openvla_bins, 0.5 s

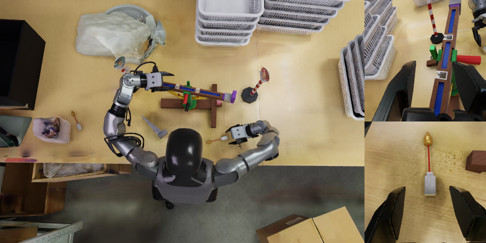R 218 73 1316, -70 30 66, -21 -96 21, 49. L -41 -154 1102, 91 -4 41, 2 100 6, 41. Camera 1340, 0 -22 -98

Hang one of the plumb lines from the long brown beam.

123 129 145 128 128 130 121 128 128 128 128 128 128 129
